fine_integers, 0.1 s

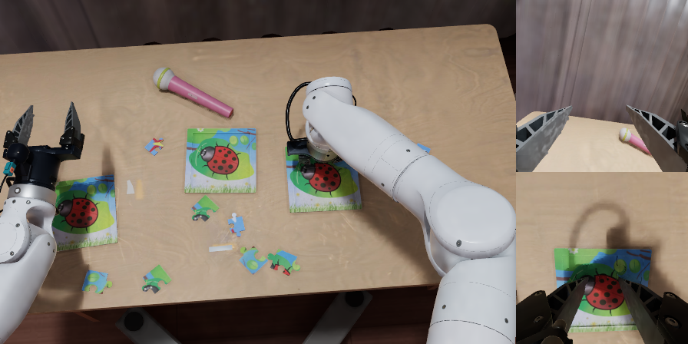R 529 -188 21, 6 -7 -100, -5 -100 6, 45. L 606 308 194, 99 -15 2, -15 -95 26, 83. Camera 90 -11 1091, 37 -4 -93, -10 -99 0
52899,-18776,2128,30743,-702,888,4470,60563,30786,19398,20143,1090,20074,8260

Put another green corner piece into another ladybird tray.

52839,-18868,2891,30741,-701,868,5782,60562,30785,19398,20143,1090,20074,8260
